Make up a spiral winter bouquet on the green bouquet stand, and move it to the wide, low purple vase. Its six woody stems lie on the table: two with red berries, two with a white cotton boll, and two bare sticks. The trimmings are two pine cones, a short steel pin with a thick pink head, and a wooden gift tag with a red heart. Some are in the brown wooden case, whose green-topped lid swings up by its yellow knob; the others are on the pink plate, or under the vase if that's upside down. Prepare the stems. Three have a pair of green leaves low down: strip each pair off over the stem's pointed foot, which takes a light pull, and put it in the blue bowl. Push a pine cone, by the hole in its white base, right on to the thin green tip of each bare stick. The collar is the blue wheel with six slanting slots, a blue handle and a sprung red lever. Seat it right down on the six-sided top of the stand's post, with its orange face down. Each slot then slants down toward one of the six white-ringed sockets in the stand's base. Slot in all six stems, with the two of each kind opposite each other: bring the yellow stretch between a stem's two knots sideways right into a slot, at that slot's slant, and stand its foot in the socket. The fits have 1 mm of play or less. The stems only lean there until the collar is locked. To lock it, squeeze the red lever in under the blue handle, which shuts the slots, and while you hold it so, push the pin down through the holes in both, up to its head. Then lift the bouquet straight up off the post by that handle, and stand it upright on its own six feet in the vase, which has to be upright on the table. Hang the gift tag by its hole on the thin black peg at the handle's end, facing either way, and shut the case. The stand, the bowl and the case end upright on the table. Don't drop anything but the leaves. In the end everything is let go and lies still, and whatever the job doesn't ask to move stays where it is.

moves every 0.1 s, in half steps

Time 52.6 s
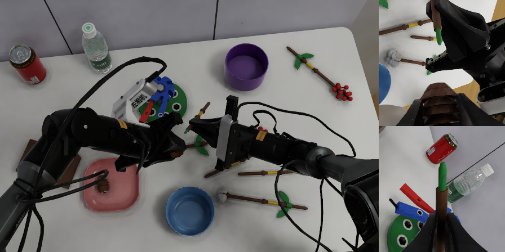C569 R498709328410523538511429569007 L493693308566575508568436536028

R492490483510490499494
R490490483510490499494
R490490483510490499494
R493492487508494499494
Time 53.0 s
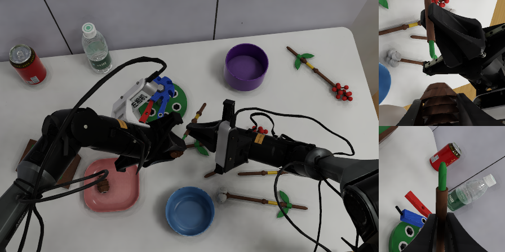C569 R497709325409522535508426567007 L493693308566575508568436536028

R497492494506496501494
R498492498
R500490500
R500490500
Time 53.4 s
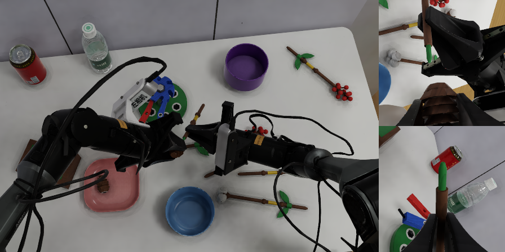C569 R497709324408521534507426566007 L493693308566575508568436536028

R500490500
R502492500
R502492500
R502492502
R500492502
R500494502
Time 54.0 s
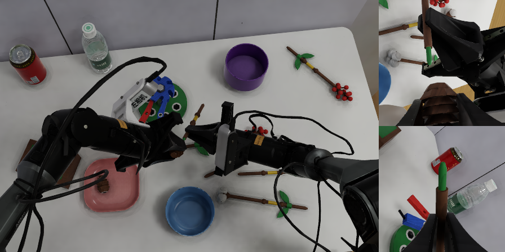C569 R496708324408521533507425566007 L493693308566575508568436536028

R500496502
R500496502
hold
hold
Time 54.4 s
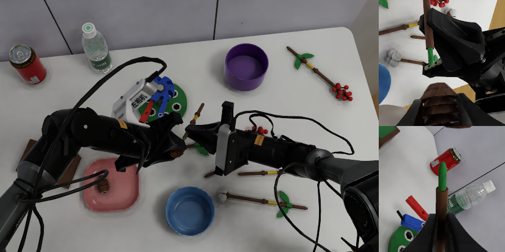C569 R496708324408521533507425565007 L493693308566575508568436536028

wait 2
L502504500
L502506502498502498490
L503510504498504498490
L503514504498506496490
L503518504497506496490
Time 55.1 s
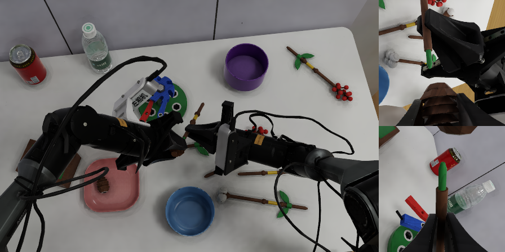C569 R496708324408521534507425565007 L494694309568573507567434534028

L503520504497508496490
L504520502494506497490
L502518500494506497490
L502514498
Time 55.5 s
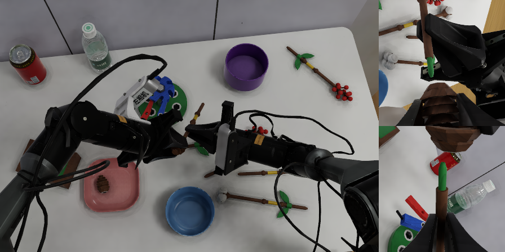C569 R496708324408521534507425566007 L494696310570572505567433533028

L500510498
L500508498
L500508496
L500510496
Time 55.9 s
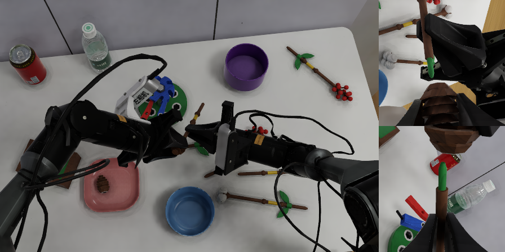C569 R496708324408521534507425566007 L494696310570571504566433533028

L500508498
L500506498
L500504498
hold
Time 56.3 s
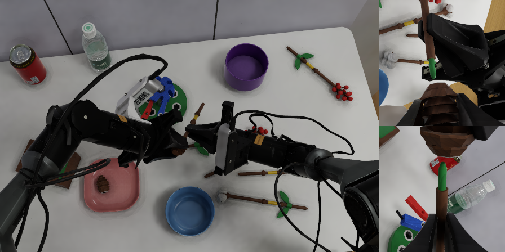C569 R496708324408521534507425566007 L495696310570571504567433533028

hold
L498502500
L498502502500498502490
L500504504
L500504504
L497504506
L497504506
L498502504
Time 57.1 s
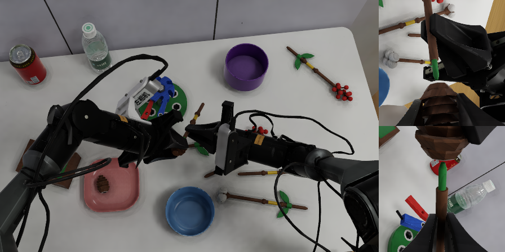C569 R496708324408521534507425566007 L495697310570572503567434534028

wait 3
L500500504
L500500504500502502490
L499502506
L501502508
L503502512
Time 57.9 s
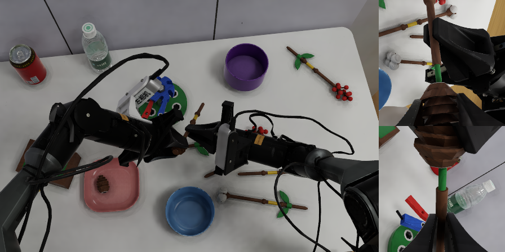C569 R496708324408521534507425566007 L495698311569572503567434534028

L502502514
L502502514
L503502512
L503502512
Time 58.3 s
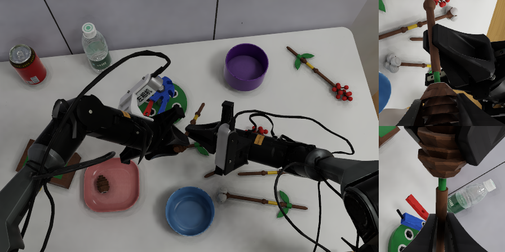C569 R497708324408521534507425566007 L495699312569572502568435534028

L501502510
L501500508
L501500506
L501500506
L499500506
L499500506
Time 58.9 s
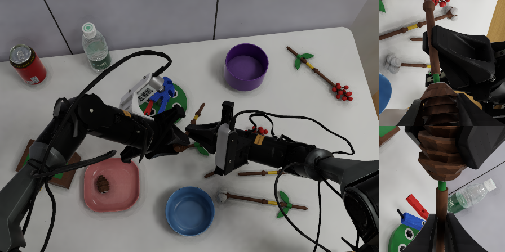C569 R497708324408522534507425566007 L495699312569573502568435534028

L500498504
L500498504
L500498504
L500498504
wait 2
L502502504
L502504504
L503506506498500498490
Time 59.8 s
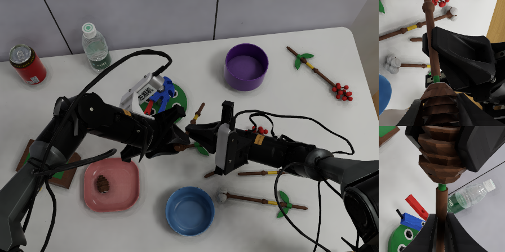C569 R497708324408521534507425566007 L495699313569572501568435533028

L505510509
L505512513498500496490
L505512513
L505512511498502498490
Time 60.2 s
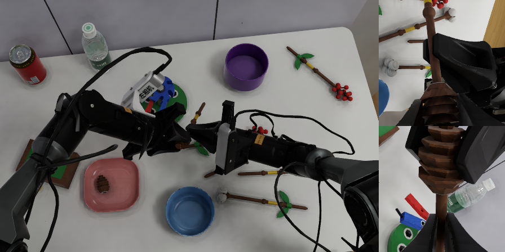C569 R497708325409521534507425566007 L496701314571571500566433534028

L505510509
R498500496 L503510506
R497500496 L502508504
R497498494 L502508504
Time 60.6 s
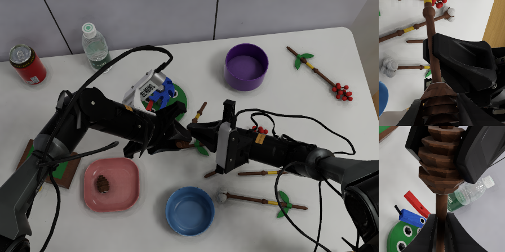C569 R497708325409522535507425566007 L496701315571570499567433533028

R497498494 L502508504
R497498496 L502508504
R497498496 L500506504
R497498496 L500506502
R497496496 L500504502
R497496496 L500504502
R497496496 L500504502
R497496496 L500504502
R496496498
R496496498
R496496498 L502504504
R496496498 L501504508502498500490
R496496498 L501504510
R496494498 L503506510
R498494498 L503506512
